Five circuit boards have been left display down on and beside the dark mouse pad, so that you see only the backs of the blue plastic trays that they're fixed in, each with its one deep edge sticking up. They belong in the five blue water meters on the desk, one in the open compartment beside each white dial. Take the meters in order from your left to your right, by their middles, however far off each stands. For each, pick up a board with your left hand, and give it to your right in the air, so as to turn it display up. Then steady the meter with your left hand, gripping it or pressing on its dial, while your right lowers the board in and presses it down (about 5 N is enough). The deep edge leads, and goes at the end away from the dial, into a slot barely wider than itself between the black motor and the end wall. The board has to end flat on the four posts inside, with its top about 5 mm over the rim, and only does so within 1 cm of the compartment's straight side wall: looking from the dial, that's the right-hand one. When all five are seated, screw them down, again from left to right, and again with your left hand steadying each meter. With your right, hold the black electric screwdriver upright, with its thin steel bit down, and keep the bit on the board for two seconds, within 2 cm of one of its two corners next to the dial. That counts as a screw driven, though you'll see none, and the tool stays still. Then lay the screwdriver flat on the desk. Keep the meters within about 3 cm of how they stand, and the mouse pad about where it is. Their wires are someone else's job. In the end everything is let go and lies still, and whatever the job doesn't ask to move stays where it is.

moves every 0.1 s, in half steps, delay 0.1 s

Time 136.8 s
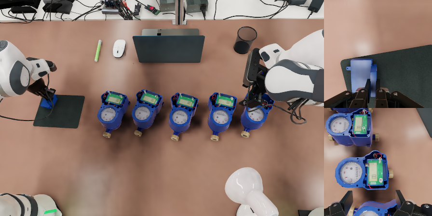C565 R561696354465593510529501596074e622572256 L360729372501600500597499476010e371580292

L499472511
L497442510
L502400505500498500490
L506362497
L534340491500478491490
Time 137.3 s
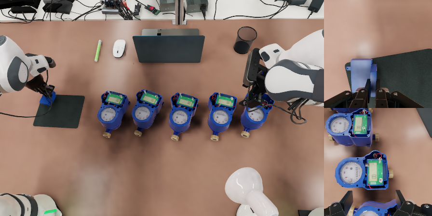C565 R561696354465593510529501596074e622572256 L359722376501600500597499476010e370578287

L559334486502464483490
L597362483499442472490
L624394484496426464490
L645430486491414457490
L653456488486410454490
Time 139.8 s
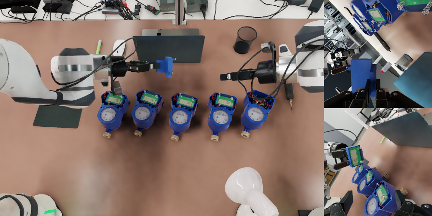C565 R539679368408535518540580546074e624577271 L490679379596520518473577558010e390583292

R437450585450516582500 L639476514422494446490
R445454579455512573500 L624478513430498452490
R460464567468508553500 L587482512451500465490
R473470556480506537500 L557484512467502476490
R483472545491506525500 L529486509481502485490
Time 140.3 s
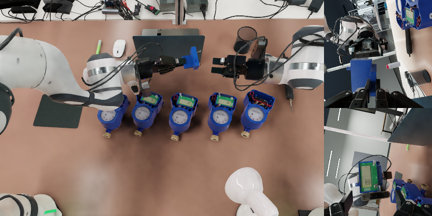C565 R530675375402504518507598518074e626584287 L511677381599500517496598522010e397592301

R492470537498506517500 L513484505489502492490
R497472532501506512500 L506482501494502495490
R499474529502506510500 L505482498496502495490
R499476529502506510500 L505484498496502495490
R499478527502506510500 L504484497496502495490
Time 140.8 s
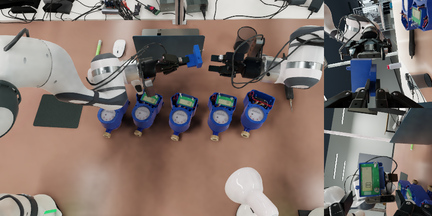C565 R529674377402500518503599517074e626586290 L512677382599499517498598518010e398593302

R500484522501506507500 L504486497
R501492516500504504500 L502490496
R500498509 L501494498
R498502504 L499498497
hold
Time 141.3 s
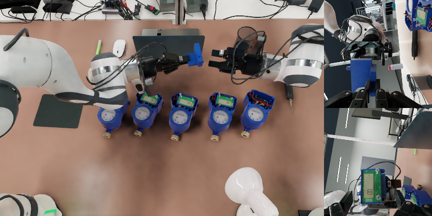C565 R530671380402497520501599517074e626586290 L513675382599497516500599517010e398593302

hold
hold
hold
hold
hold
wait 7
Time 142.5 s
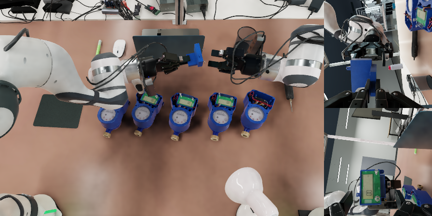C565 R529672380402497520500599517074e626587291 L513675381599497516500599517010e398593302

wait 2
R496498500
R492498503
R475494509
R458492516503502499500
R450494519
R447500519
R462508516
R476514515
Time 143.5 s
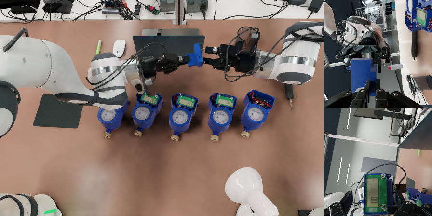C565 R522668381402496520500598518074e624587291 L513675381599497516500599517010e398593302

R488516514
R495516513
R495516513
R496514512
R495512509
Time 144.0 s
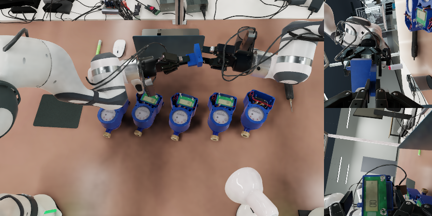C565 R522669382402497521500598518074e624588292 L513675381599497516500599517010e398593302

R495508506
R495504502500502500460
R497500501500502500460
R498500499500502500460
R501498498500500500460
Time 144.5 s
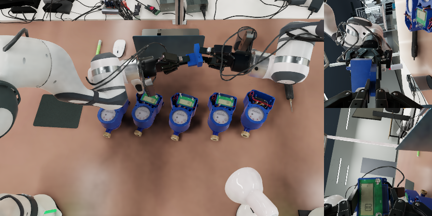C565 R521670383402496522500598518052e623589293 L512675381599498517500599517010e398593302

R504500497500500500460 L503496499
R504500497500500500460 L503496499
R504500497500500500460 L503496499
L503496499
L503496499
L503496499
L503496499
L503496499
L503496499
L503496499
L503496499
L503496499
L503498499
L503498499
L503498499
L503498499
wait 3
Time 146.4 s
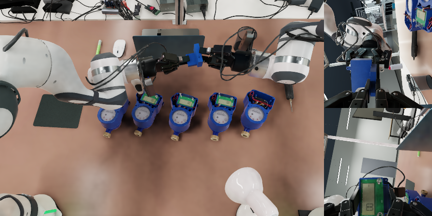C565 R521670383402496522500598518052e623589293 L513675381599497516500599517010e398593302

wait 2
L500500500500500500522
L500500500500500500522
L499500502500500500522
L498506504499498502512
R495494502 L495512506
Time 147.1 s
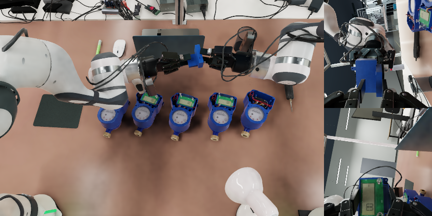C565 R522671383403497522501598517052e624589293 L514674381599496516501598518032e398593302

R495494502 L493512505
R495494502 L493512505
R495494502 L493512505
R495494502 L493512505
R495494502 L495510506
R496494503 L495508504
R501496503 L488506501
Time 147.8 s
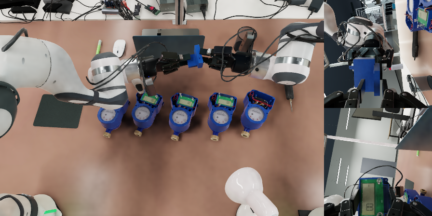C565 R521671382402497522500598517052e624589292 L513674381599498516499599517032e398593302

R503496504 L483506498
R511496501 L461504493
R518496500 L441500487
R527500496505500496490 L449496480506502501500
R534502491506500492490 L466494471512504504500
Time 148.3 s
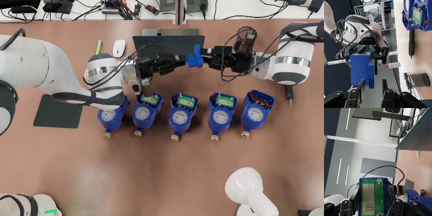C565 R522671383403497522501598518052e624588291 L507677382598499519498599515032e397592301

R563514474517500473490 L521502452530506520500
R588526458526500455490 L570510435546508533500
R622536440537496434490 L621526417563514549500
R646536425546492420490 L658530407573518559500
R659536416547486414490 L675534407580524562500
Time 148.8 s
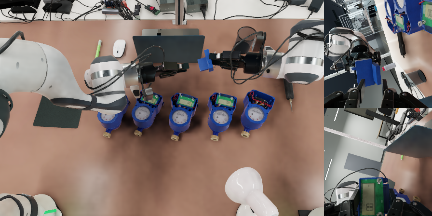C565 R536678380405520524528590535052e625582282 L517682372597516517478589540032e401590296

R664536412548482412490 L681536414582528563500
R665538410547474411490 L682544424582536563493
R662544411544468412490 L684558434580542562493
R660546415539460412490 L677568446574544557484
R613532435524470441490 L639562472554534540491
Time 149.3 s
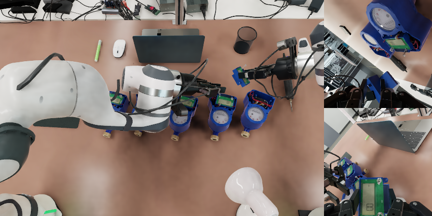C565 R566686367427565523561546564052e626573261 L547686353586550511464544582025e416595287

R613532440522468441490 L626560480546530533491
R578524455514476460490 L598550490538526527500
R598532452514468451490 L606558483541530530490
R616536443514460439490 L619568468544538537491
R617534446513460441490 L608578466538534531489
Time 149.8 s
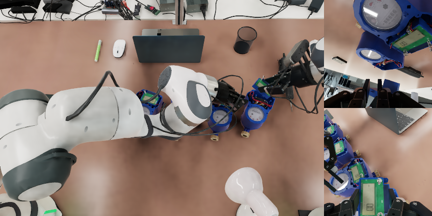C565 R584692360449584520557516581052e626571250 L565694347575565510475514596007e431609283

R602526448509466448490 L594586468528528524500
R567514458504480466490 L563582483518518514500
R541506470502488479490 L539572498510512507500
R522500480499496488490 L524554506506508505500
R515500485499498493490 L515540506504508505500
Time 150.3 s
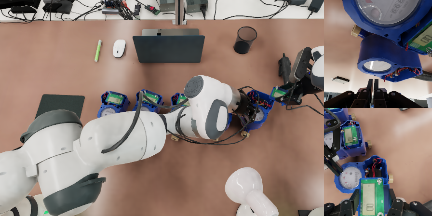C565 R596696354465592518546500589052e625571245 L575706343570571511483502599005e440621278

R513500489 L512530502504508502496
R513500489 L510526498504508502514
R513500489 L508526497504508502500
R510498489 L508526497504508502500
R506498492 L508528497504508502491
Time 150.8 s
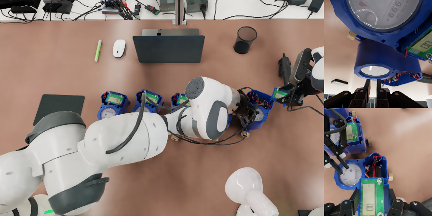C565 R597696354467593517545499589052e625571244 L576708343570571511483501599019e441624279

R501496494 L508528497504508502486
R499498497 L509530496504508502486
L509530496504508502500
L509528496504508502500
L509528496504508500500
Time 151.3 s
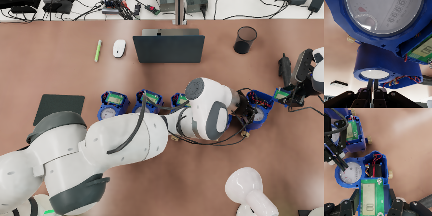C565 R598695353468593518546499589052e625571243 L575709343569571511483501599004e441624279

L509528496504508500496
L509528496503508499514
L509528496503506499500
L508526497503506499500
L508524497503506499491
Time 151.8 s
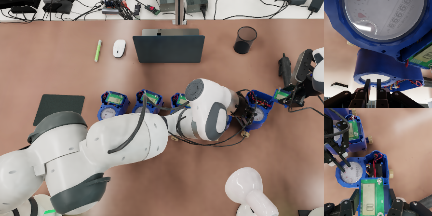C565 R598696353467593517546500589052e625571243 L575711343569572511483501599018e441625279

L509520496503506499486
L511518497503506499487
L511518497503506499500
L510516498503506499500
L507516499
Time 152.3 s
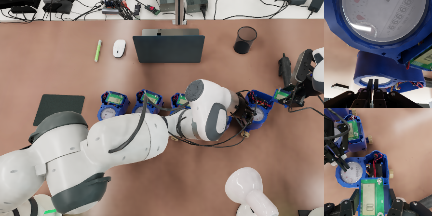C565 R598696353467593517546500589052e625571243 L575712343569571510485500599004e441626280

L503516499
L499516497
L497516496
L495516497
L495516497
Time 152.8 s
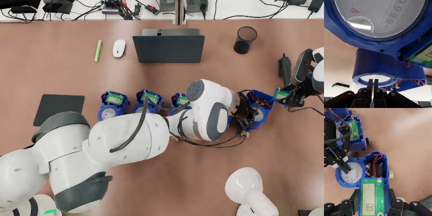C565 R598695353467593517546500589052e625571243 L577712343570570510486499599004e442627280

L493516496
L493516496
R495504502 L493516496
R491506504 L493516496
R469514511 L493516496
R450522519498498499490 L493516496
R431530527 L493516496
R425536535500498500490 L493516496
R439534531 L493516496
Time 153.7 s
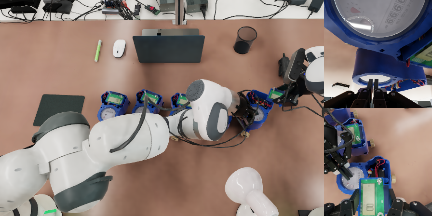C565 R591697355467593516545501589052e624571247 L577712343570570510486499599004e442627280

R456530524 L493516496
R476532516 L493516496
R487534511 L493516496
R491538509 L493516496
R492542507 L493516496
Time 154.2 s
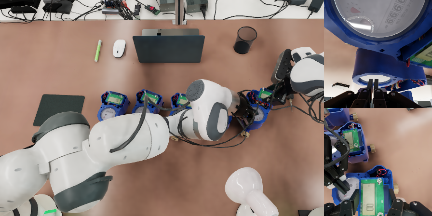C565 R586703357467593515544502590052e624572255 L577712343570570510486499599004e442627280

R491532509 L493516496
R492524511 L493516496
R493514514 L493516496
R493506517 L493516496
R498504517506498501490 L493516496
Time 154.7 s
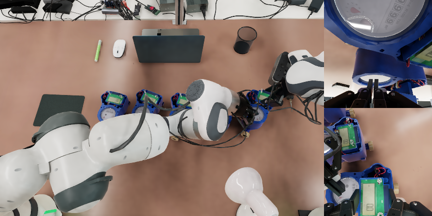C565 R586706358467593514545502589052e625573259 L577712343570570510486499599004e442627280

R500506518 L493516496
R502508517 L493516496
R504508518 L493516496
R507508517 L493516496
R507508517 L493516496
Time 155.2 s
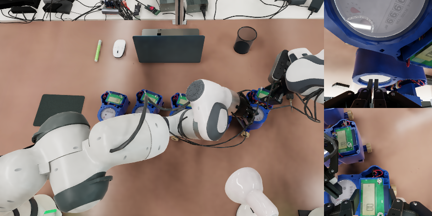C565 R586706360467593515546502589052e625573260 L577712343570570510486499599004e442627280

R504510514 L493516496
R502512513 L493516496
R500522513 L494516495
R497532514 L494516495
R497538514 L494516495
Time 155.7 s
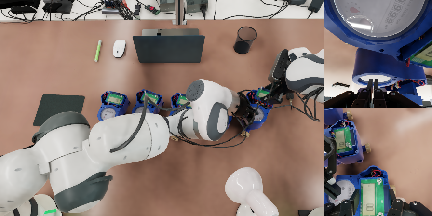C565 R586707360467593515545502589052e625573262 L577712343570570510486499599004e442627280

R496540512 L493516496
R496536512 L492516494
R495528506 L492516494
R492522503 L492516494
R493514501 L492516494
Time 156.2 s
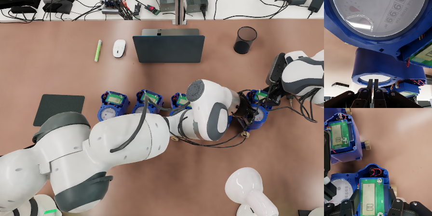C565 R586711360467593514545502589052e625574265 L577712343570570510486499599004e442628280

R496510498 L492516494
R498510499 L492516494
R498510499 L491516495
R498512499 L491516495
R498516499 L492516494
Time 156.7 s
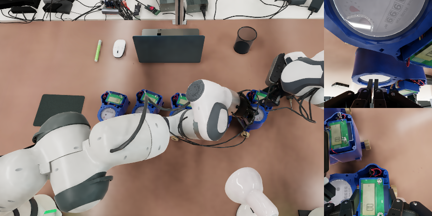C565 R586712360467593514545502589052e625575266 L577712343570570510486499599004e442628280

R498516499 L491516495
R498514499 L491516495
R498514499 L491516495
R498512499 L492516494
R499510497 L491516495
